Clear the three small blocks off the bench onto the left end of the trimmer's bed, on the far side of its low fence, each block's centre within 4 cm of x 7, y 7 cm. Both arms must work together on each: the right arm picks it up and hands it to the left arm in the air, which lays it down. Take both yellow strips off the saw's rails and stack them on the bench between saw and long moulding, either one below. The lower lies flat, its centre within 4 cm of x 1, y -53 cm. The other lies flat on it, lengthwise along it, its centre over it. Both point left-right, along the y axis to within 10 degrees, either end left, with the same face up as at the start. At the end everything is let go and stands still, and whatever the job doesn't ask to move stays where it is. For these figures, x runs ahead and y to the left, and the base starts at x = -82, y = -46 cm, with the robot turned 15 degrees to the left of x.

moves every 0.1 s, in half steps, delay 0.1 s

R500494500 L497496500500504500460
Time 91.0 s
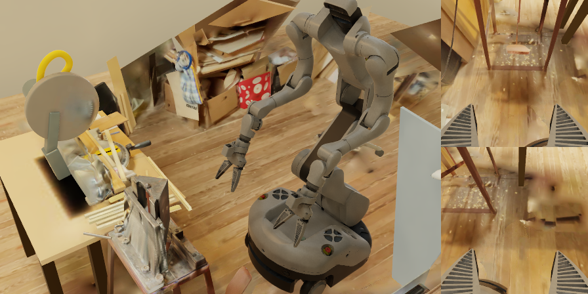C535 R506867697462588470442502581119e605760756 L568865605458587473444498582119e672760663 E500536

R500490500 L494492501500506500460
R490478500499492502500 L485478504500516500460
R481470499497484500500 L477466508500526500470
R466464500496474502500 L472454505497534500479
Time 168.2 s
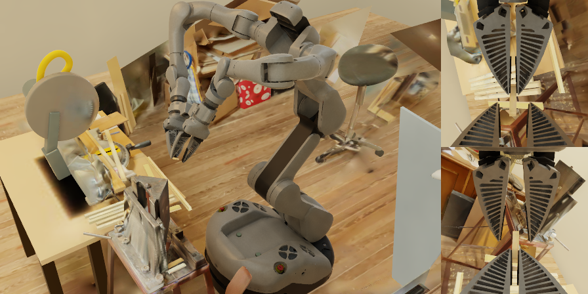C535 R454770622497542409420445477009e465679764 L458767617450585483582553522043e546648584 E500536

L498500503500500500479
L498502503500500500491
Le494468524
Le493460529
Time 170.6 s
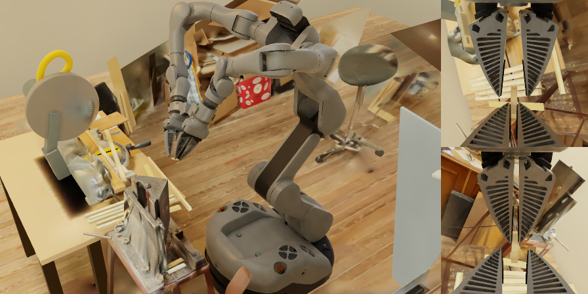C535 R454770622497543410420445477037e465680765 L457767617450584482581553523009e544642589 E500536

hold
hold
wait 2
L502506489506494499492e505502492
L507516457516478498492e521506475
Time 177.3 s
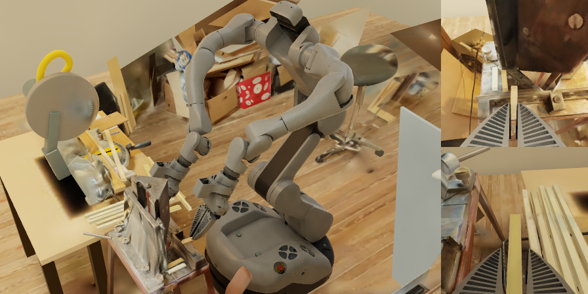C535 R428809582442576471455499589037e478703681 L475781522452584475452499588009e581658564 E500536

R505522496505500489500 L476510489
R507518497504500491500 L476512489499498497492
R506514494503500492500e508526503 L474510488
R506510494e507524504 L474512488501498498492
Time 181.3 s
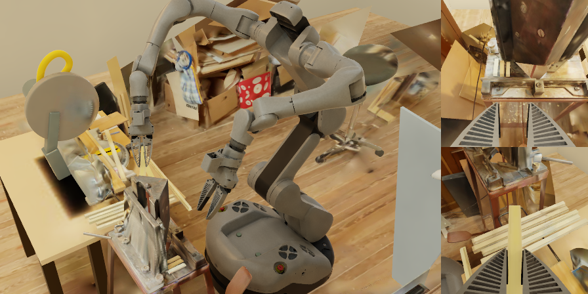C535 R423781624507581441401500488022e457664732 L486764535458586473445500584044e596652565 E500536

R491488511499486502490 L511494509
R494494506499492502490e498514511 L506498506e501488503
R497502505e498514511 L503502502e495488504
L493492500
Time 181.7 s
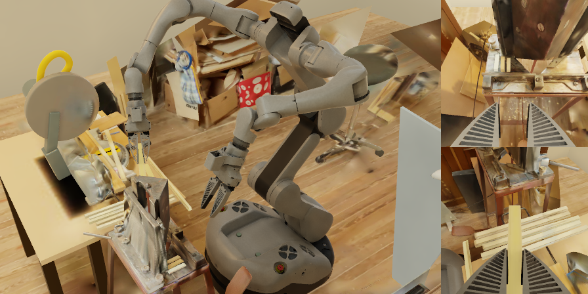C535 R421779625510580441402499482022e456664733 L488764537458587473445499584044e598652566 E500536

L496496499
hold
hold
hold
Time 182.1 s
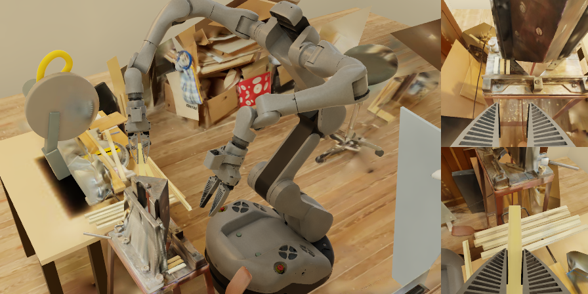C535 R421779626510581442402499482022e456666734 L487764536458587473445500584044e598651566 E500536

R498518513500498500490e498514506
R496566550499490502490e496546524
R509622599496478502490e497582546
R535660647500474500490e503600562
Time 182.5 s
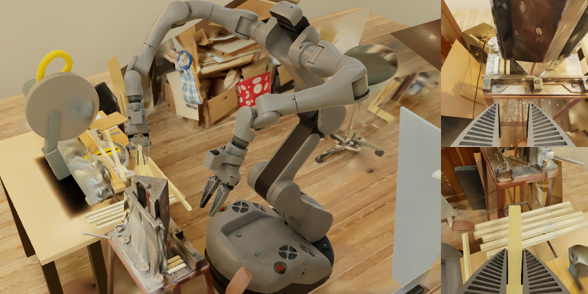C535 R421790635513580442404496473022e456673738 L487764537458587473445499584044e598651566 E500536

R560654661503474495490e512592563
R556606620503482492490e512562544
R529550557501494496490e507528519
R509514515
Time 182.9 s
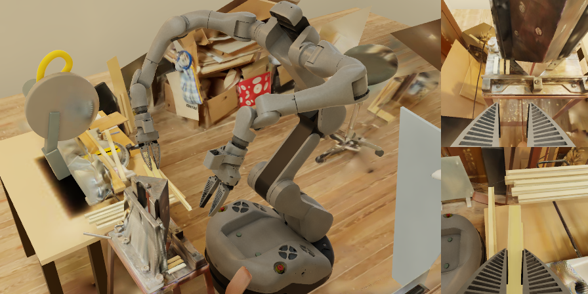C535 R430812658522581445408499461022e457685747 L487764537458587473445499584044e598651566 E500536

hold
hold
hold
R499510497
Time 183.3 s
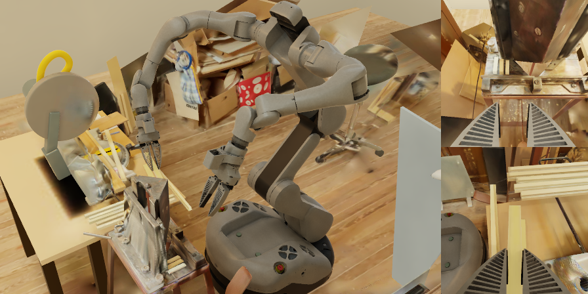C535 R430812658522581445408499461022e458687747 L487764537458587473445499584044e597651566 E500536

R494518491
R492522487
R493522488
R494524491e503534495
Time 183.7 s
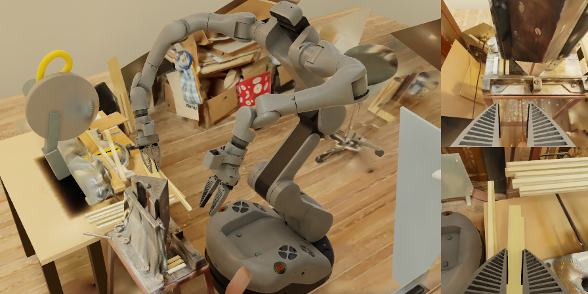C535 R428816658522581445408499461022e458690745 L487764537458587473445499584044e597651566 E500536

R495524490500502500490e505534496
R494532501
R494530501
R497524498
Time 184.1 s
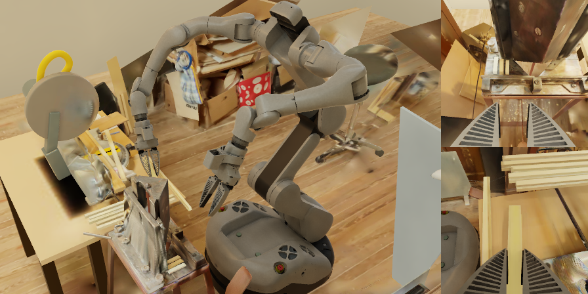C535 R427821657521581445407499462022e458696744 L487764537458587473445499584044e597651566 E500536

R499518494
R498512492
R500508493498502499490
R500504493
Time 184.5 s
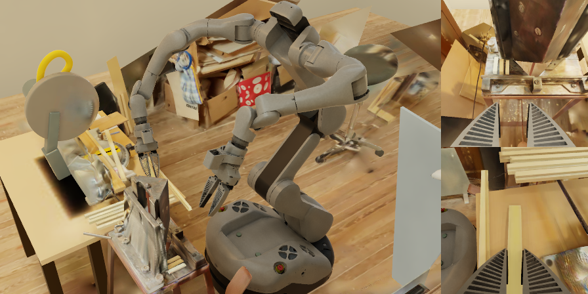C535 R427825657522581445407499462022e459699743 L487764537458587473445499584044e597651566 E500536

R497502493
R495498492
R498496492
R498496492500500500518
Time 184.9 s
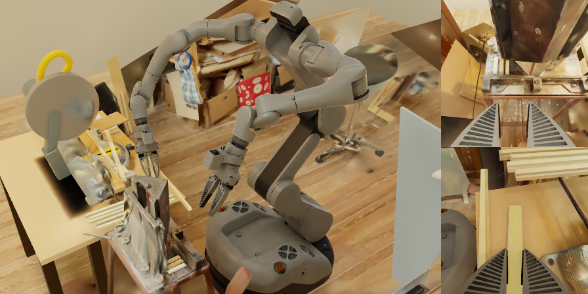C535 R427825657521581445407499463022e459699743 L487764537458587473445499584044e597651566 E500536

R498496492500500500518
R497488493500502500513
R497482498
R492456509
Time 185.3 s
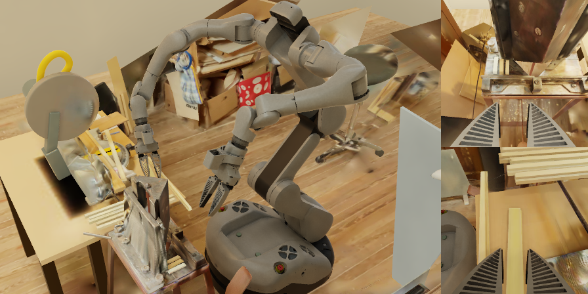C535 R427823655521581445407499463037e459697744 L487764537458587473445499584044e597651566 E500536

R488436523
R481422529
R480422530
R484440525
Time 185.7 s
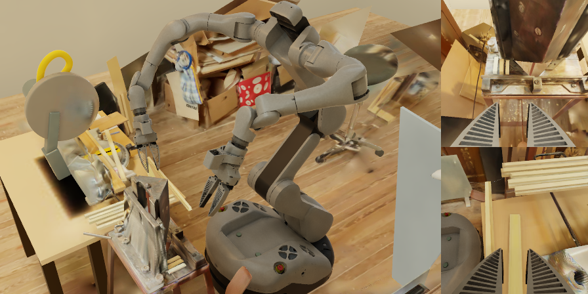C535 R425809660521581445407499463037e459688749 L487764537458587473445499584044e597651566 E500536

R487456520
R493480515
R495494508e503504509
R500502507e503508507
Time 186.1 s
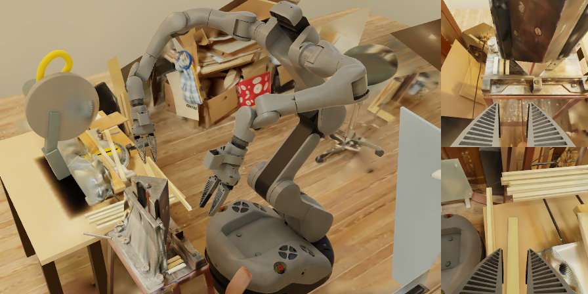C535 R423804662521581445407498463037e459684752 L487764537458587473445499584044e597651566 E500536

R505506508
R507508507
R504506505
R503506507
